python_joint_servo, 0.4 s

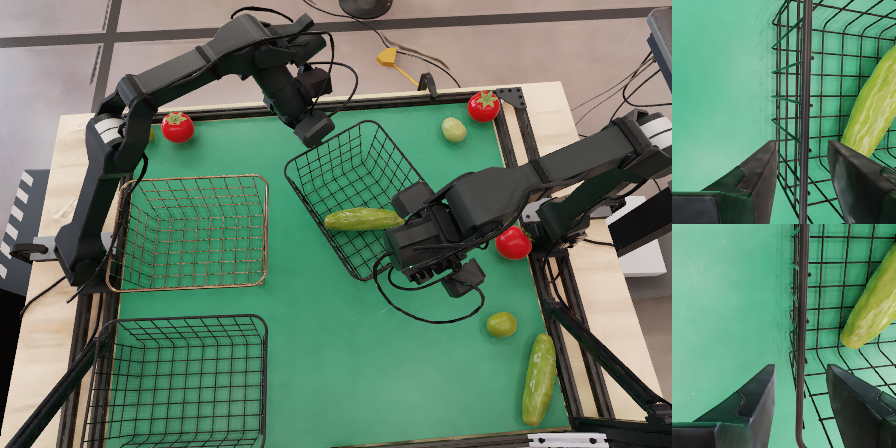R joints 15 92 79 -76 12 -12, -43 -178 150, 20 8 -98, 86 46 21, 26. L joints 31 133 128 -73 23 -2, 198 4 139, -23 -38 -90, -81 -44 39, 25. Camera -278 -10 867, 37 -2 -93, -8 -100 -1
right.servo_j([0.267, 1.613, 1.374, -1.324, 0.209, -0.207])
right.gripper.move(0.026)
left.servo_j([0.545, 2.316, 2.230, -1.281, 0.402, -0.040])
left.gripper.move(0.025)

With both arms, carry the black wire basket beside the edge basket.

right.servo_j([0.238, 1.626, 1.252, -1.184, 0.210, -0.242])
right.gripper.move(0.024)
left.servo_j([0.517, 2.330, 2.126, -1.150, 0.397, -0.075])
left.gripper.move(0.024)
